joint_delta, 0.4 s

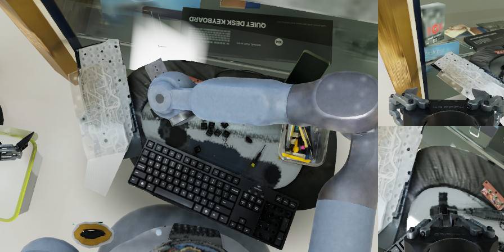R joints 28 86 -87 89 147 -30 53, 403 114 34, 12 9 -99, 60 -80 0, 15. L joints 99 -70 -88 -114 -11 28 70, 290 452 156, 75 -30 -59, -37 -93 1, 103. Camera 121 12 1233, 20 3 -98, 17 -99 0

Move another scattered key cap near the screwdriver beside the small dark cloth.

R472501513487479493507501
